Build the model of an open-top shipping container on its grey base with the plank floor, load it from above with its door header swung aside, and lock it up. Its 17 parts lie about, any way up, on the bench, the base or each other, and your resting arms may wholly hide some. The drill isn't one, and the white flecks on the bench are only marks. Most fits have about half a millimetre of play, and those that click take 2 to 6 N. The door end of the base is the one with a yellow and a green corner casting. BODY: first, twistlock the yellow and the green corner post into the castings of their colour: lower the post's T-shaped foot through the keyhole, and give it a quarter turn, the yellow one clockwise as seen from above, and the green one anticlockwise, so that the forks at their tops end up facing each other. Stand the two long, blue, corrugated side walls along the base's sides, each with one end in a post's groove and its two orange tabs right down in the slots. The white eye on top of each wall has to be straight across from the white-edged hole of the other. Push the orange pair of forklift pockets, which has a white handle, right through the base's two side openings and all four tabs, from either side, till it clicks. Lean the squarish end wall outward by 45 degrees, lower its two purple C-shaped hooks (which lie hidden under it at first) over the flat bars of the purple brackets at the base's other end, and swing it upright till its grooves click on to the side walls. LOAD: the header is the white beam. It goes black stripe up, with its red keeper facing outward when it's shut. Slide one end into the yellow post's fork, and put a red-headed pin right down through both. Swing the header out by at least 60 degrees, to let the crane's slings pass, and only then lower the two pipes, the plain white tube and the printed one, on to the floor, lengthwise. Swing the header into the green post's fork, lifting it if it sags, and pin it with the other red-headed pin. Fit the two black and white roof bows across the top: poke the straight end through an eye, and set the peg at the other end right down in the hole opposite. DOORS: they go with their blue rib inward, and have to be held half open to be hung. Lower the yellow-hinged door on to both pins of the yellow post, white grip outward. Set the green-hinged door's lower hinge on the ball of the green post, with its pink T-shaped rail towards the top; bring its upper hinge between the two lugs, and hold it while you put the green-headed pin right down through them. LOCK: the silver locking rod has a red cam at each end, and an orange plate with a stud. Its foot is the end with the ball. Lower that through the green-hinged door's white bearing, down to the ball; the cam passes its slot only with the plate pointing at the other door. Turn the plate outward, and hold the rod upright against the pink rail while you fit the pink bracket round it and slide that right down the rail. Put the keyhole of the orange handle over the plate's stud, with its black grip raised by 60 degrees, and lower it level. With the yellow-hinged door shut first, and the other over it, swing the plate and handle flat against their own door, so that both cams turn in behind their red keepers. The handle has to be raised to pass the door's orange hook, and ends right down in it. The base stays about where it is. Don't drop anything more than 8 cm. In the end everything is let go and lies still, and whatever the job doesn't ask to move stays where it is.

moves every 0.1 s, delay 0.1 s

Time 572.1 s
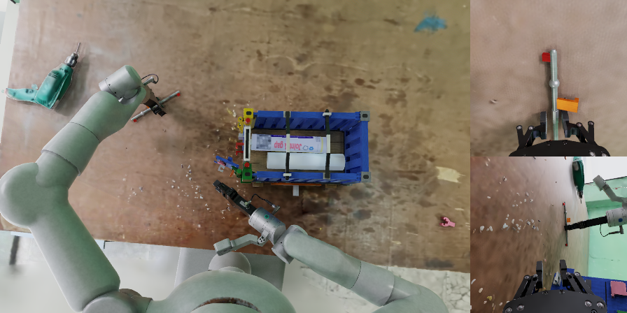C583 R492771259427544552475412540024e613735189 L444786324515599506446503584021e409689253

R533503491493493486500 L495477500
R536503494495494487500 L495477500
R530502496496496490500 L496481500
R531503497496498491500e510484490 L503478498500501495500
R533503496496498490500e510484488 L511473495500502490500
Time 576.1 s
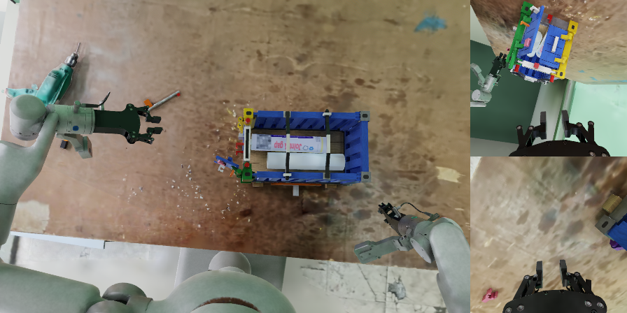C583 R607762241500599514443488581024e624676156 L461714293587549504478531592021e379686216

R535482497499508495500e494483496
R522488499500504497500e495484499
R522490497499505497500
R527486497498507497500
R534481499499509496500
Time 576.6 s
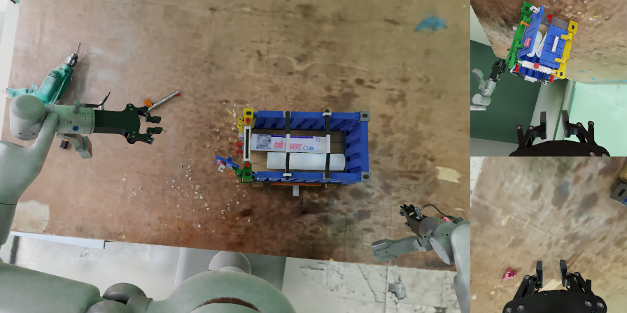C583 R621755240508599511452494588024e623671154 L461714293587549504478531592021e379686216

R520488500500505498500e496487501
R520488501500506499500e496486502
R528487500499509498500
R535484502500511497500
R520490502500507498500
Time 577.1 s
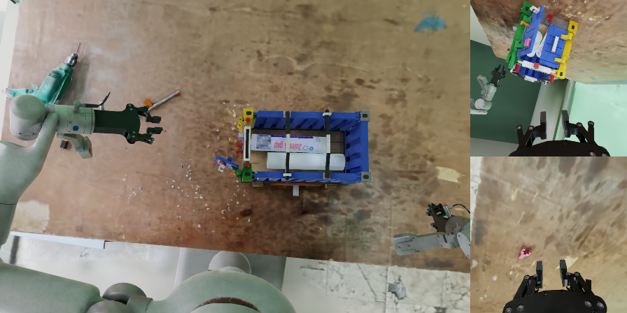C583 R635747240513599510465496594024e622667155 L461714293587549504478531592021e379686216

R520493505501508500500e499491508
R528494508501511501500e500492512
R533494505500513499500
R529505505500514502500
R530513506501516505500
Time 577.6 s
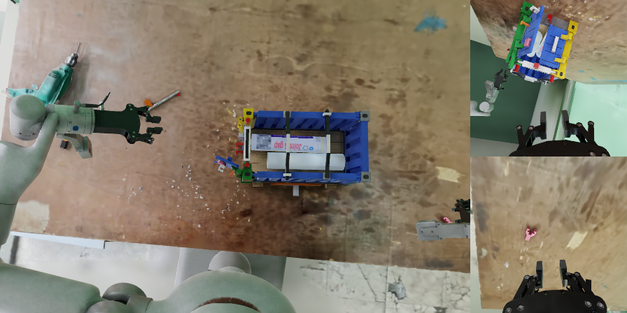C583 R648744243515598509483494598024e622666160 L461714293587549504478531592021e379686216

R520513504500511504500e502497515
R515519500500510504500e500491515
R521525493498513503500
R517523494498512504500
R512525493498511505500
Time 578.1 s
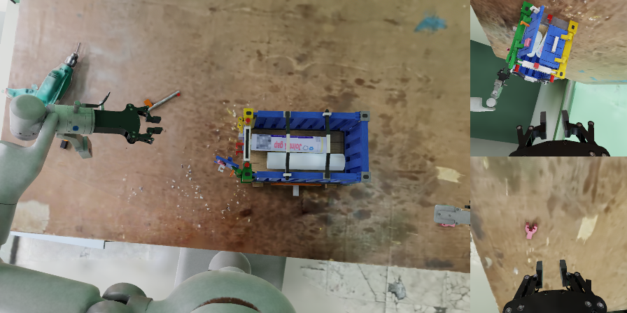C583 R659754243509599506507494600024e625669166 L461714293587549504478531592021e379686216

R512529490498512505500e502502511
R511531488498511505500e501499512
R510517489497506501500
R505514491498505502500
R504514492499506503500
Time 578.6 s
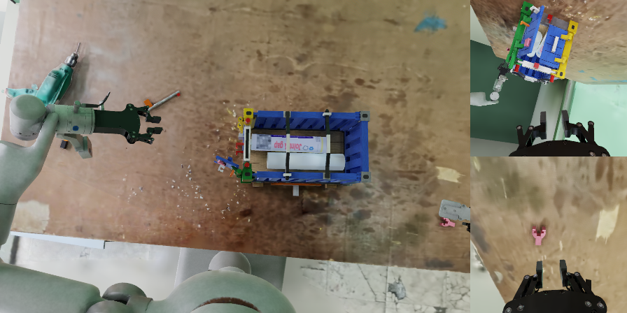C583 R663763239505600502520497598024e626672170 L461714293587549504478531592021e379686216

R504516491499506502500e500498505
R503513493500504502500e499495506
R505510491498503501500
R504508493499503501500
R501507496499503501500
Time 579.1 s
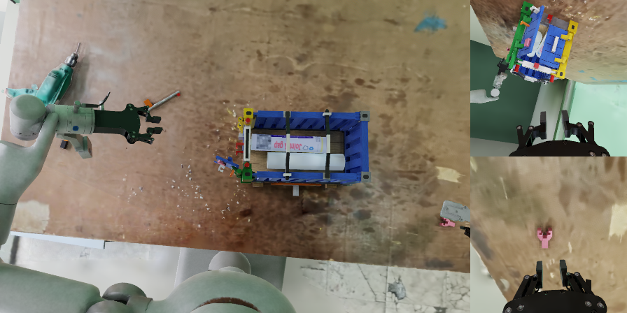C583 R664769236502600501528499596024e626672171 L461714293587549504478531592021e379686216

R501507496
R501506497500502501500e499497505
R502506497500503501500e499496506
R503505495
R501503497
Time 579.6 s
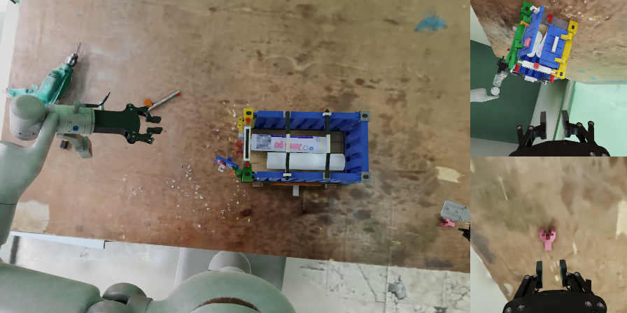C583 R665772235500600500531500595024e626672172 L461714293587549504478531592021e379686216

hold
hold
hold
hold
R502511500
R504521500
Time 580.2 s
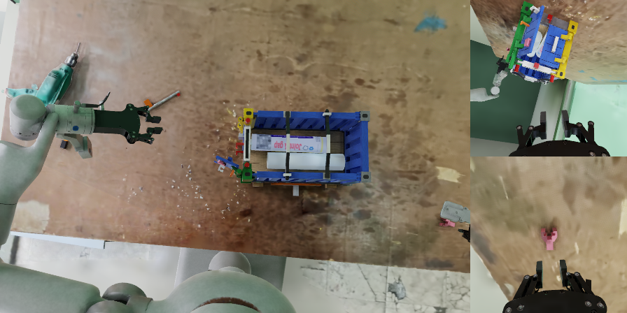C583 R666774235501600501531499595024e626673173 L461714293587549504478531592021e379686216

R502518498
R499517496
R500517499
R500515498
R500513497e500501507
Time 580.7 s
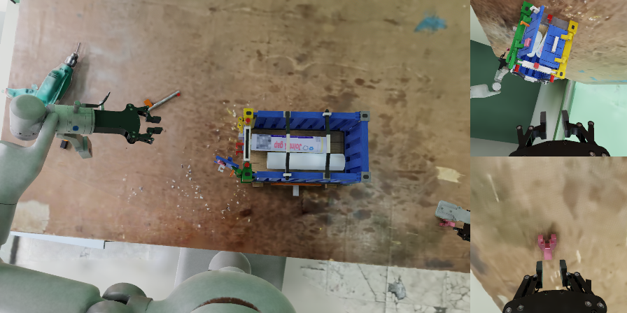C583 R666781235500600501531499595024e627677174 L461714293587549504478531592021e379686216

R500511498e500500508
R501509498
R500508499
R500507499
R500506499
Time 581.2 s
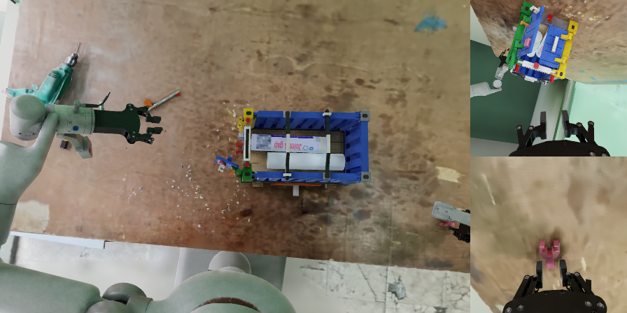C583 R666785234500600500532500595024e627678176 L461714293587549504478531592021e379686216

R501506499
R500504500
R500503500
R500501501500500501489
R501500500500500500489
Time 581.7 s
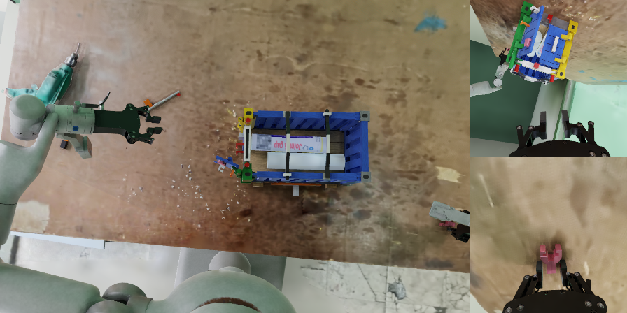C583 R666787234500600501532500595021e627678177 L461714293587549504478531592021e379686216

R501500499500500500492
hold
hold
hold
hold
R500501500500500500487
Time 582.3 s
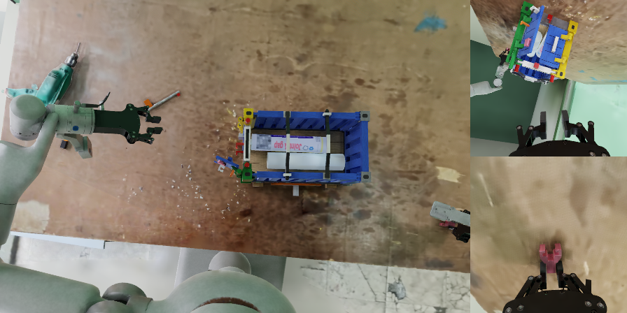C583 R666787234500600500532500595014e627678178 L461714293587549504478531592021e379686216

R500501500500500500487
R500501500500500500489
R500501500500500500490
R500501500500500500490
hold
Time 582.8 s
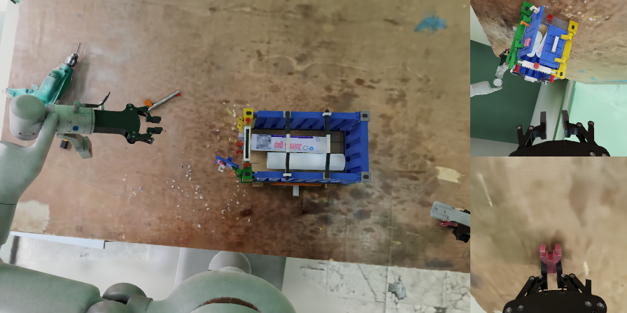C583 R666787234500600501532500595011e627678177 L461714293587549504478531592021e379686216

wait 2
R500497500
R500492500
R500484501
R500479502
R500476503
